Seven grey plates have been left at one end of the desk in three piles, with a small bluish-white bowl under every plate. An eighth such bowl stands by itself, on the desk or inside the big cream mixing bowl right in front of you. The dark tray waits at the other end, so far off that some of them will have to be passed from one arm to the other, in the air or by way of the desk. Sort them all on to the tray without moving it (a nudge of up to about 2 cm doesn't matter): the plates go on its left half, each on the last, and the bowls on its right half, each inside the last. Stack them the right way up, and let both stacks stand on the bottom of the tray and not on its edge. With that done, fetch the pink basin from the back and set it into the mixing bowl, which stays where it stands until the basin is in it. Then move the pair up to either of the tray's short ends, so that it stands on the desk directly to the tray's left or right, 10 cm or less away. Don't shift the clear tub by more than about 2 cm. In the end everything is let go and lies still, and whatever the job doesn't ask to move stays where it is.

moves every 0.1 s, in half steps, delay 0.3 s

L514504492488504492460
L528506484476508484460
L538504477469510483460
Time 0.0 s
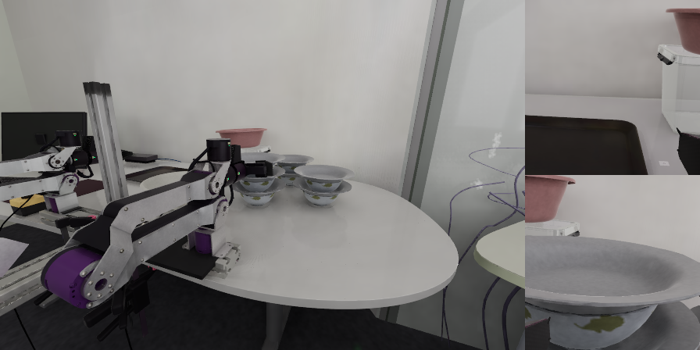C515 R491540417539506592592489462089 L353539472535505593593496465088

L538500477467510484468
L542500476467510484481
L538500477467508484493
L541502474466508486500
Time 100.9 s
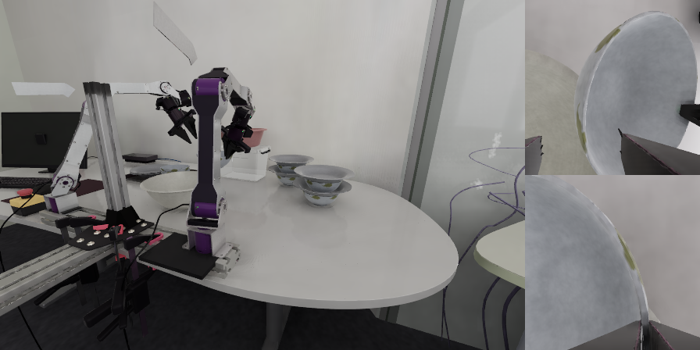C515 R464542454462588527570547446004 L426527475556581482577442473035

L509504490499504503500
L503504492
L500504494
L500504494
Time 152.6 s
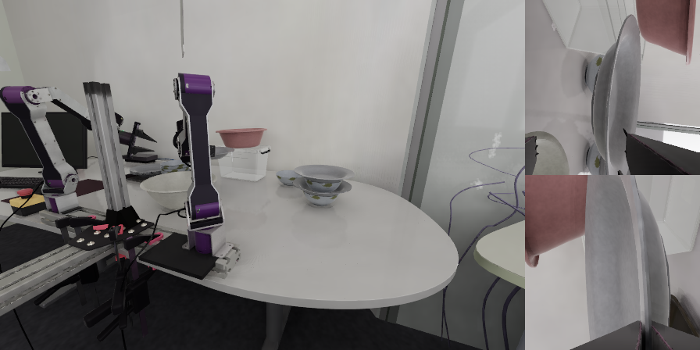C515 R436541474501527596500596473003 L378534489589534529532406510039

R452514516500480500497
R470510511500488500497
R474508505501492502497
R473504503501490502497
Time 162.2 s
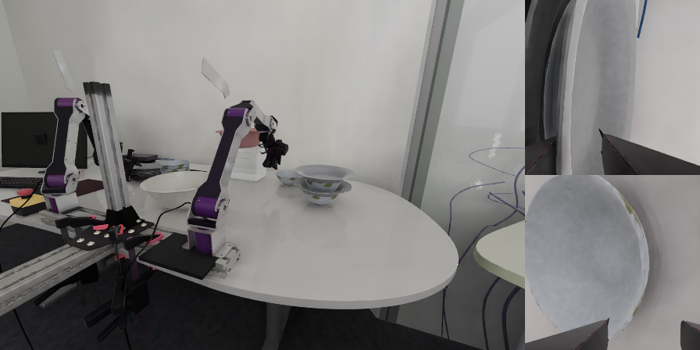C515 R519560496529583548456556430034 L331570534510537592505407537017

R514508503
R509506501
R506504500
R506504498
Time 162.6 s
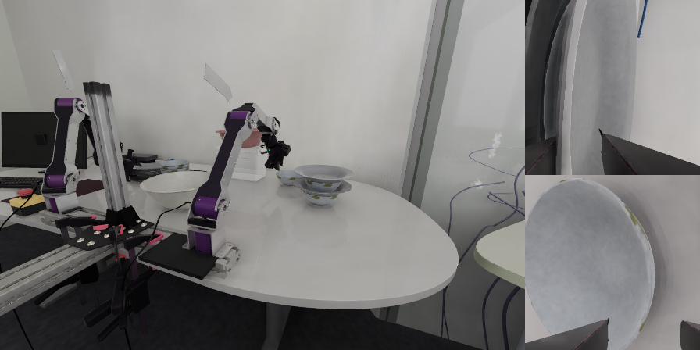C515 R521561496530583547454556431034 L331570534510537592505407537017

R506502498
R506502498
R506502498
R504502498
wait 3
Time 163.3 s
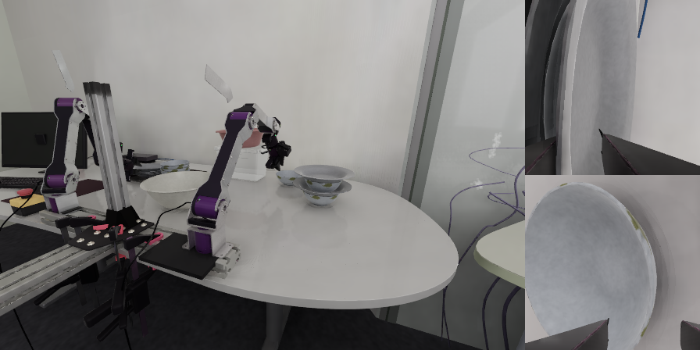C515 R522561497530583547454556431034 L331570534510537592505407537017

hold
R505514507494500502500
R509530511490502506500
R513540516490502506500
R514544518492500506500
R512544519495500504500
R513546521
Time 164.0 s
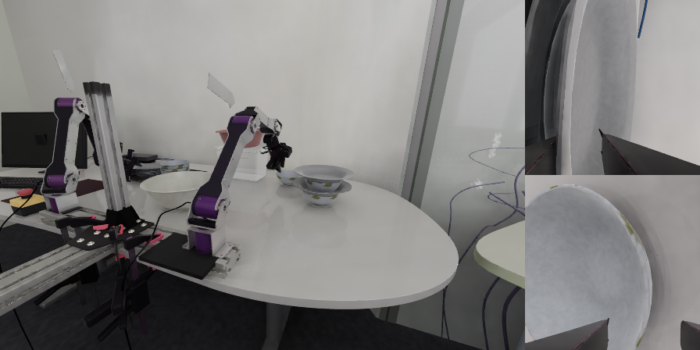C515 R523565497529586543453552429034 L331570534510537592505407537017

R510540518
R508536514
R505524511501498502487
R505516511500498500487
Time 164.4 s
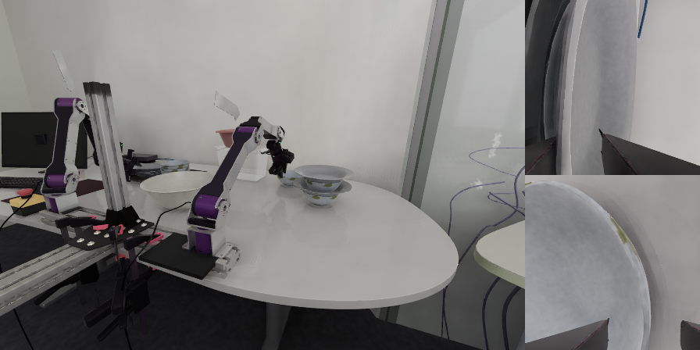C515 R526573501527587540451548428034 L331570534510537592505407537017

R504506509502498499471
R502500506502500499477
R498498501500500500491
R498498501500500500495
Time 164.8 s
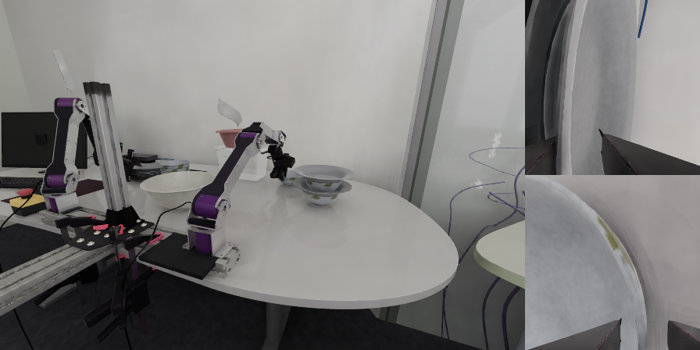C515 R527577502527588540451548427016 L331570534510537592505407537017

R499498503500500500495
R499498503500500500495
R497486499
R495476493
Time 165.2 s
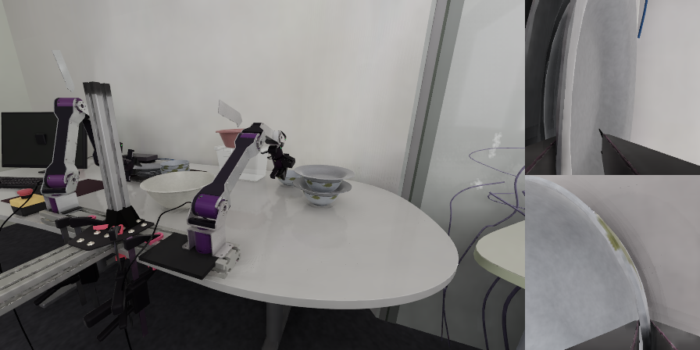C515 R527578503527588540451548427006 L331570534510537592505407537017

R492458486
R491438484
R493422488
R494412492507500497495
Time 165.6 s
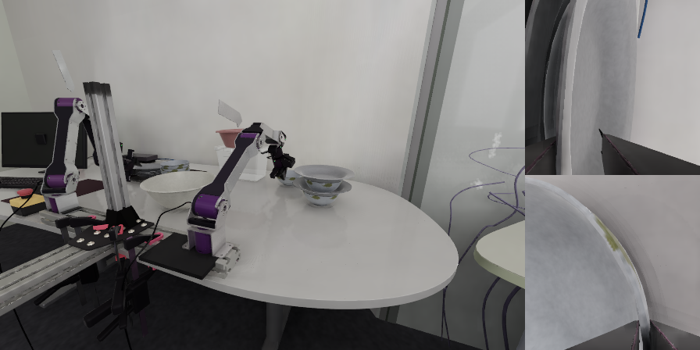C515 R527577501526589538451546426006 L331570534510537592505407537017

R497434497507500497495
R500458504508500499495
R500476506506500500495
R500482506
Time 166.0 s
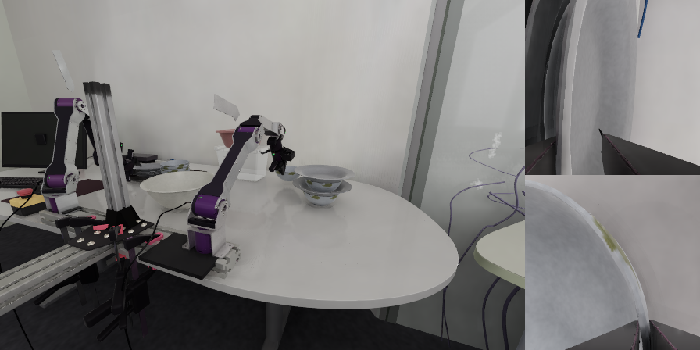C515 R525568497526590536450544425005 L331570534510537592505407537017

R499482507
R499482507
R500484506
R502486504
R502490504
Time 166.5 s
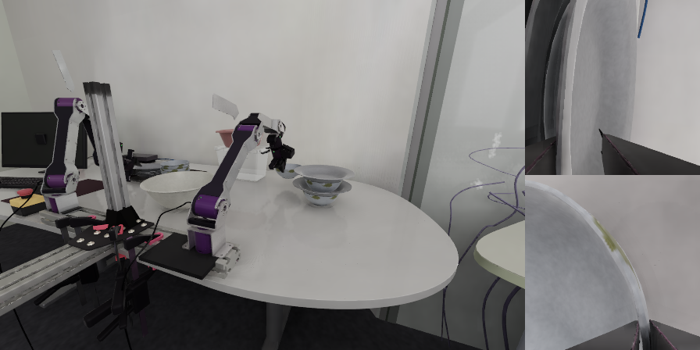C515 R525566497526589537450545426005 L331570534510537592505407537017

R501496502
hold
hold
hold
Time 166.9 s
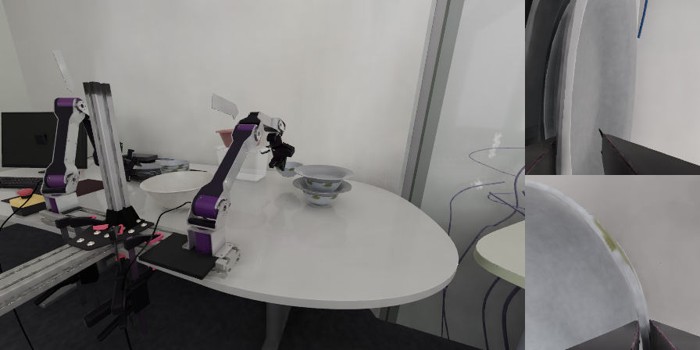C515 R525565498526589539451547427005 L331570534510537592505407537017

hold
hold
R491480484505488496495 L497496471
R482460467510478494495 L493492442
R472450449512470493495 L499474431500504500500
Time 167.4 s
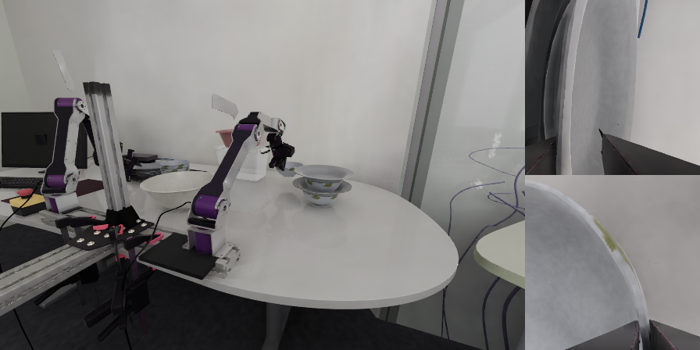C515 R525565498526588539451547427005 L331570534510537592505407537017

R473448442514468492495 L505460435500508500500
R474460439513468495495 L526454443496520502500
R472466438512468497495 L543456452492528501500
R470470443512468497495 L553456460491532504518
